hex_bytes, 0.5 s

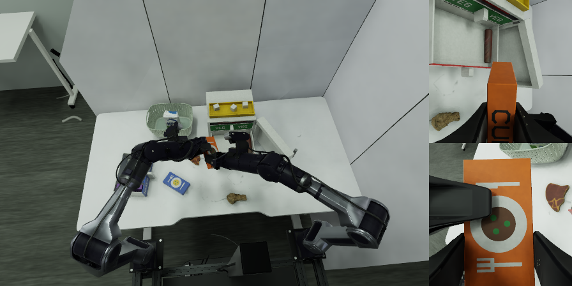R -15 744 354, -72 57 40, 69 61 38, 56. L -45 730 382, 69 62 38, 66 -75 3, 20. Camera 1038, -2 88 48, 100 2 0

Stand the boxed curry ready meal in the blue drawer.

8048098007FC8037FE3DB80080080B8007F9800FFF
